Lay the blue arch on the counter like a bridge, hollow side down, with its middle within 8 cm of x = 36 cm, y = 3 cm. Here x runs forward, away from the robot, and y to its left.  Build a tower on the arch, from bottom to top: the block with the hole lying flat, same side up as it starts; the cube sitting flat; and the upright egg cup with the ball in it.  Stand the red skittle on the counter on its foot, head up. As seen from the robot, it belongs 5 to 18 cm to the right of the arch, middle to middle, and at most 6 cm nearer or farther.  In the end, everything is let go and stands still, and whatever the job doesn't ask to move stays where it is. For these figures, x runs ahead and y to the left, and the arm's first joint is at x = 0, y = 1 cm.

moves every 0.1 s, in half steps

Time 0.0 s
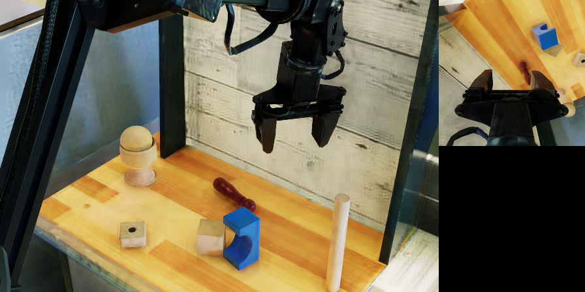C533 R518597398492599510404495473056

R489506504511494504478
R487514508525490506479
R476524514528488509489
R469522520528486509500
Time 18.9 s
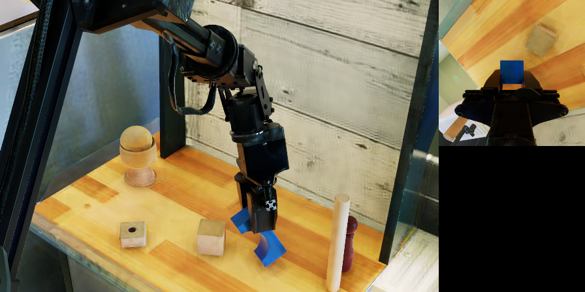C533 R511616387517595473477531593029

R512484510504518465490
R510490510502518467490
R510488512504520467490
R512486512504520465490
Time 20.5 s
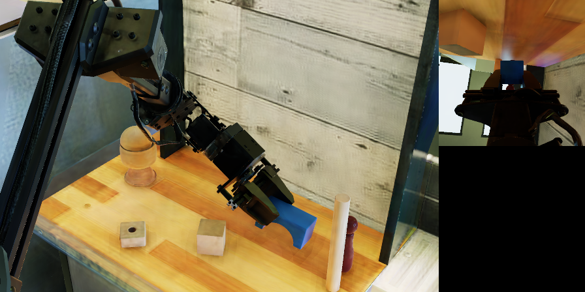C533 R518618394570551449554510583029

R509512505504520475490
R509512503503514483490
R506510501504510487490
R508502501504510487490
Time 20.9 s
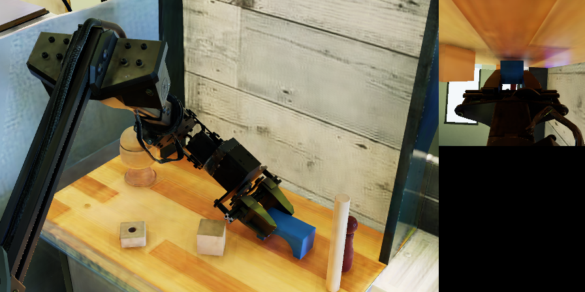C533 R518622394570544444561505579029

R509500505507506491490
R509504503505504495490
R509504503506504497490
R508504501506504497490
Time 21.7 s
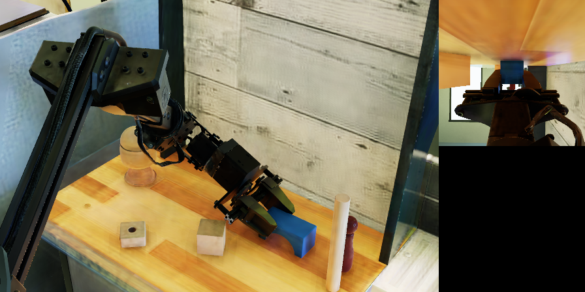C533 R518622395571541444561502579029

R508498501
R508498501506504499490
R508500499
R504498501
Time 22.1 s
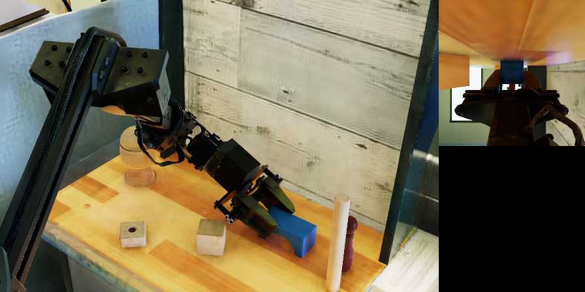C533 R518622395572541444562500579029

hold
hold
R502498500500500500516
R500500502500500500516
R500502500500500500513
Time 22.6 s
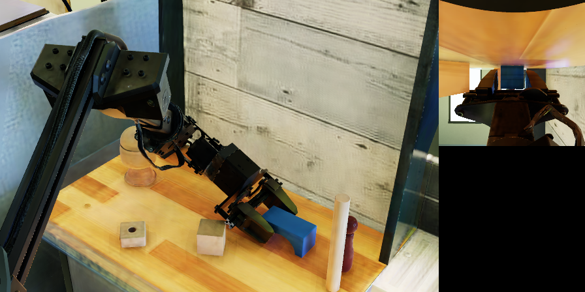C533 R518624395572542444561501579042

R500494500
R500492502
R500492500
R500494500
R484466515504502501500
R468438528506502501500
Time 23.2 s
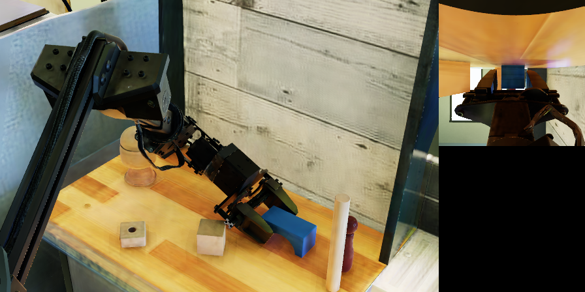C533 R518622395571541443562500578043

R459448523504492513500
R456460518506482525500
R453466510509480529500
R452472504509478531500
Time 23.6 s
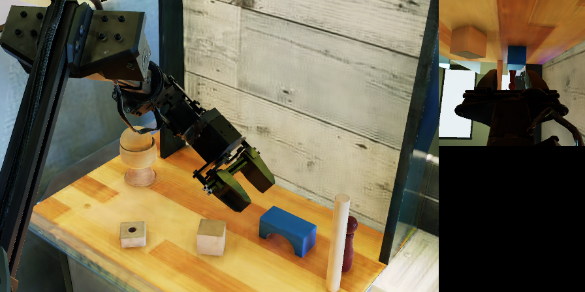C533 R510615399568556452555505583043

R450474503510478533500
R447476501510478533500
R447480499511478530500
R447482497511478530500
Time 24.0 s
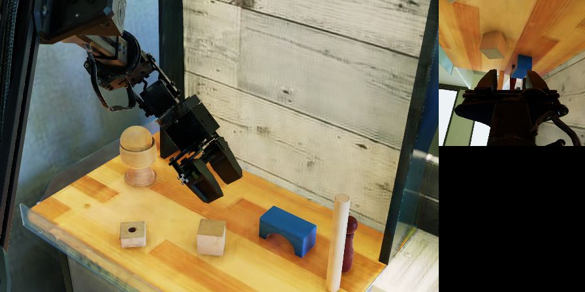C533 R501612399558574466541510591043

R446484495510478533500
R448488495509478531500
R450494492511478530500
R452496492511478530500
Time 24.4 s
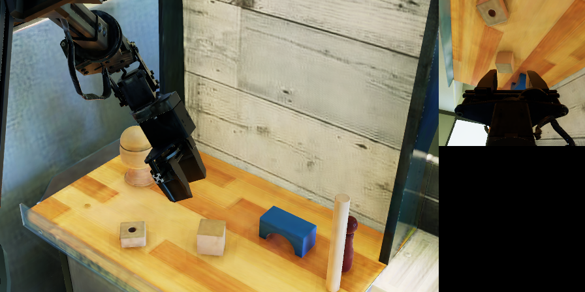C533 R491612398543588479525510596043

R454498490509478531500
R454502492509478531500
R461506488509482531500
R471510487511484530500
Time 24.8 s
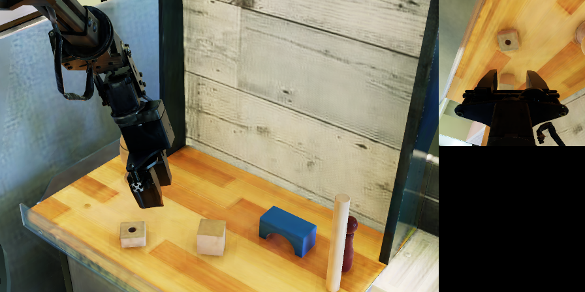C533 R481613397524597491508507599043

R473514486511482530500
R476516488509482527500
R486510490505490515500
R499510492502496510500
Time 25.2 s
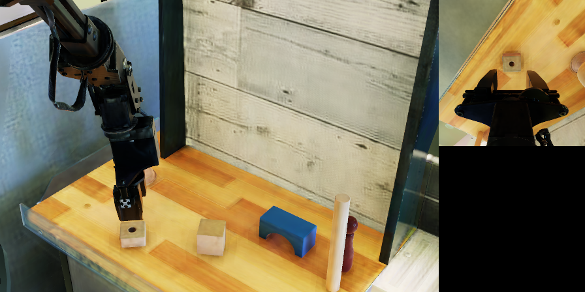C533 R475616395508600498496503600043

R499516492500496510500
R500518490499496508500
R498518488499496506500
R498518490499498506500
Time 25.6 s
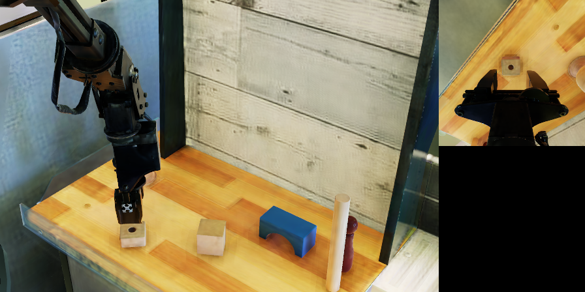C533 R475617396503600501492500600043

R498518490497496509500
R498518488497496509500
R500516490
R503510491
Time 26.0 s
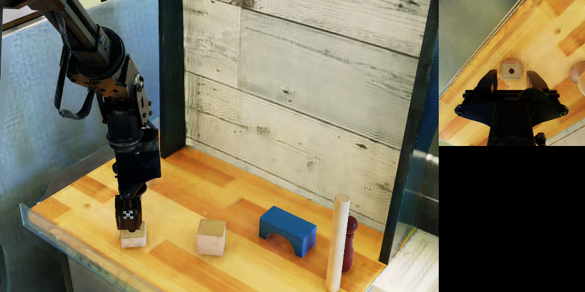C533 R474619395500600501491499600043

R501508492
R501506494
R501506494
R501506494
R501504494
